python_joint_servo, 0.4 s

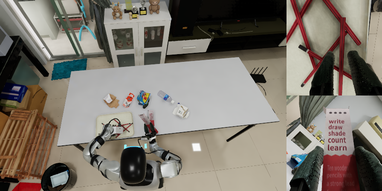R joints -15 -22 53 11 -25 -3 -60, 317 -58 151, 85 22 47, -17 -73 66, 42. L joints -59 70 -67 -5 0 36 -63, 301 205 41, 20 -7 -98, -98 0 -20, 18. Camera -101 -13 1185, 54 -2 -84, -3 -100 0
right.servo_j([-0.256, -0.381, 0.925, 0.191, -0.432, -0.057, -1.051])
right.gripper.move(0.042)
left.servo_j([-1.028, 1.225, -1.165, -0.090, -0.001, 0.624, -1.093])
left.gripper.move(0.018)

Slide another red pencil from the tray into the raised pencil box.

right.gripper.move(0.000)
left.servo_j([-0.994, 1.174, -1.181, 0.002, 0.005, 0.562, -1.046])
left.gripper.move(0.017)
